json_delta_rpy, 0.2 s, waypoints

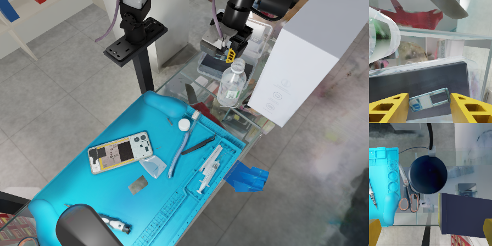R 276 -355 313, 50 0 -86, -1 -100 0, 94. L 278 378 78, 1 -26 -97, -100 -9 2, 38. Camera 493 -36 560, -29 35 -89, 76 65 1

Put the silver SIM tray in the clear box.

{"right": {"position": {"x": 0.2, "y": 0.1, "z": 0.2}, "rotation": {"roll": 0.0, "pitch": -0.1, "yaw": 0.0}}, "left": {"position": {"x": -3.7, "y": -2.4, "z": -16.5}, "rotation": {"roll": -1.5, "pitch": -0.2, "yaw": -0.9}, "grip": 0.37}}
